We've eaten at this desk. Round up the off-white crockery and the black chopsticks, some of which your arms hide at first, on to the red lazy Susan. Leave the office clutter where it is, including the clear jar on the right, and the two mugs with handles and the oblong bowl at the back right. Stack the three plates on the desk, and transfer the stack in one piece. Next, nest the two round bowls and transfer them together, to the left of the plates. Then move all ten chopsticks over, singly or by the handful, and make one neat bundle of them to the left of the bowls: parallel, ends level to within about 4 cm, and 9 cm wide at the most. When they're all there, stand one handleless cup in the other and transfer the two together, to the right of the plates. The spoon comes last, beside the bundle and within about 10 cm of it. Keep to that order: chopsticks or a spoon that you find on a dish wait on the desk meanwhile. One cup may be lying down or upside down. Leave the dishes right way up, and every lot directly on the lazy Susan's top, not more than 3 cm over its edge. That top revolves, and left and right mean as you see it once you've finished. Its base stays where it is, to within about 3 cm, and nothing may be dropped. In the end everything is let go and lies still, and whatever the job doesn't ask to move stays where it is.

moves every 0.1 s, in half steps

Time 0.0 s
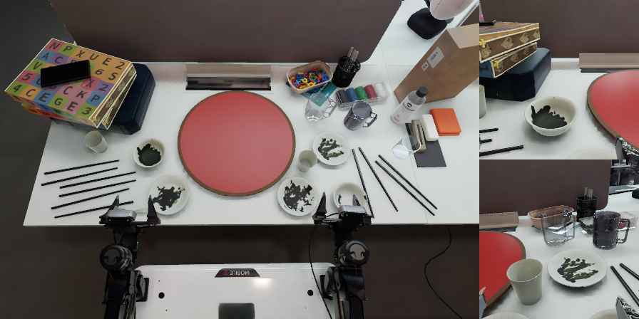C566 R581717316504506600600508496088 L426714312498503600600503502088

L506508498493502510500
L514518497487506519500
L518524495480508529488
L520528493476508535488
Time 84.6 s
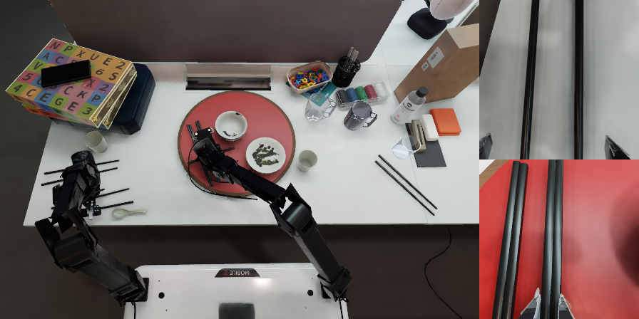C566 R476751367473571565593502536011 L378750315461591489473500596073

R486512499
R490508497
R496506498
R500504500502502498514
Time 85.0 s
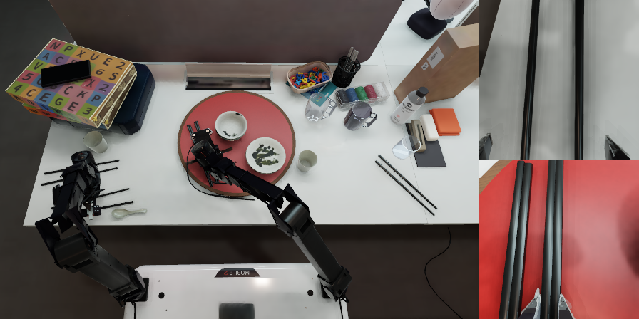C566 R474751367473570566593502536012 L378750315461591489473500596073

R500504500502502498507
R500504500
hold
R504480500
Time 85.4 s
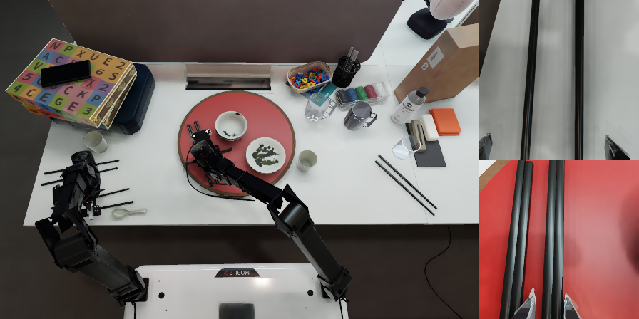C566 R474751367474570566593501536018 L378750315461591489473500596073

R506458496
R513434489
R515418485
R515426483
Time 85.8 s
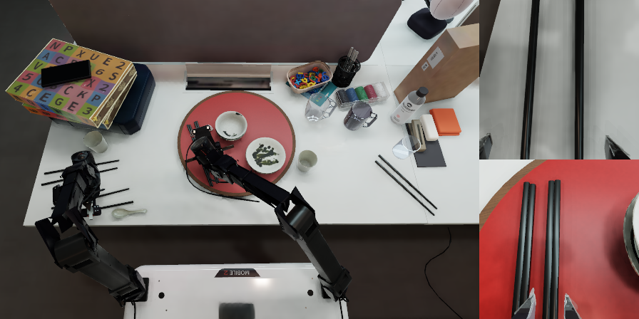C566 R476740365474569567593501535018 L378750315461591489473500596073

R515454485
R515468485
R513468487
R511466491
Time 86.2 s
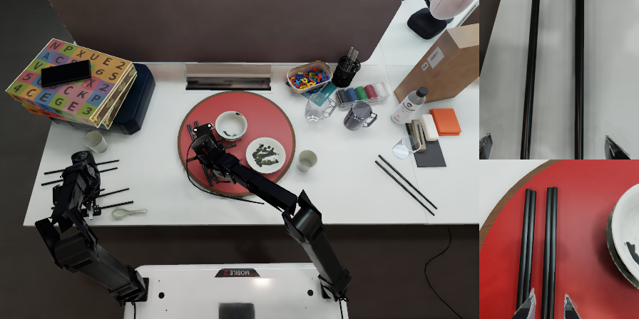C566 R478735363474570567593501535018 L378750315461591489473500596073

R508472492
R508476492
R508476492
R506476492
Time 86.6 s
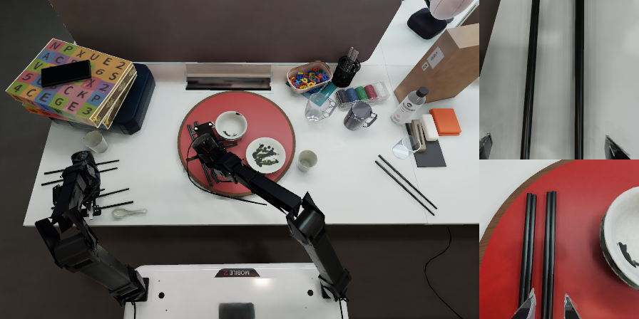C566 R479731362474570567593501535018 L378750315461591489473500596073

R506480492
R506480494
R506484496
R504488498
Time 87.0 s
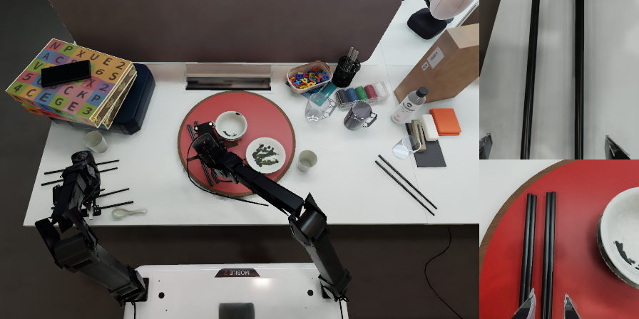C566 R479729361474570567593501536018 L378750315461591489473500596073

R502490498
R502490498
R504490500
R504490500
R502492500
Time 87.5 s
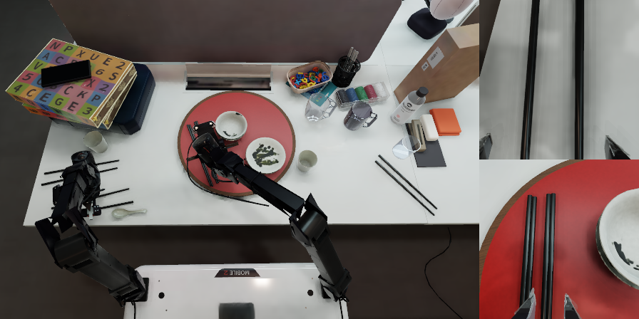C566 R479728361474570567594501535018 L378750315461591489473500596073

hold
hold
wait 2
L500510502
L498520502500502500500
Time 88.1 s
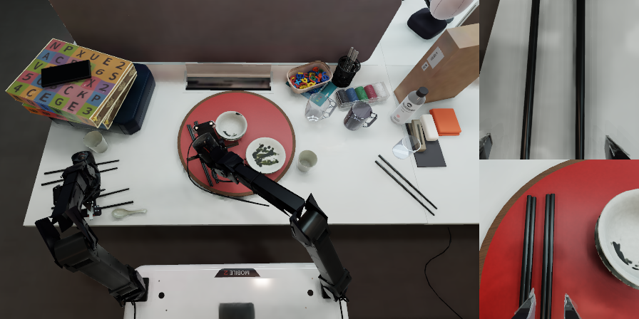C566 R480728361474570567594501535018 L378751314461591489473500596073

L498528504
L496530504
L496526504
L496520504
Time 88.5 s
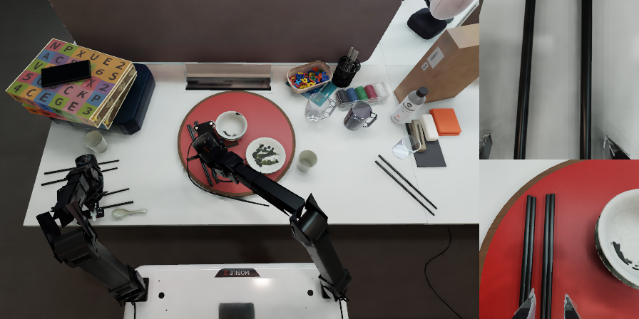C566 R480728361474570567594501535018 L378756315461591489473500596073

L496510504
L496504502
L498504500500502500460
L498504500500502500460
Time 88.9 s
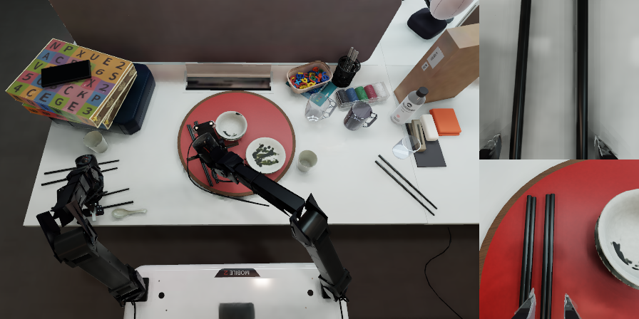C566 R480728361474570567594501535018 L377757315460591489473499596050

L500504500500502500460
L502504500500502498460
L502504500500502498472
L504504498498500498489
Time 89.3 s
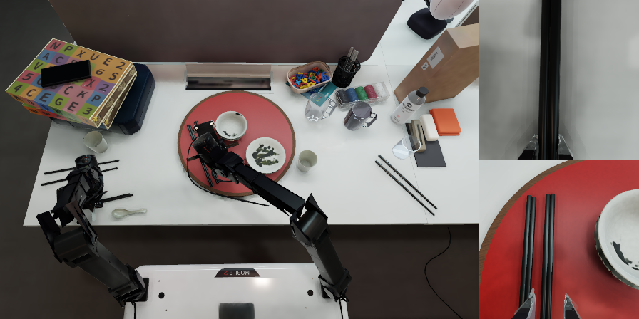C566 R480728361474570567594501535018 L377757315459591490473498596011

L504504498498500498490
L504504498498500498490
L504504498
L504504498
L502488498
L502472498
L502460498
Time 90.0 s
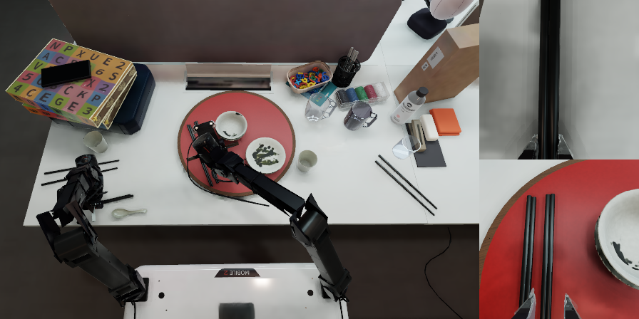C566 R480728361474570567594501535018 L378756314462592488474502596011

L496450504
L490460507506500506490
L490476505504500506490
L490484505504500506490
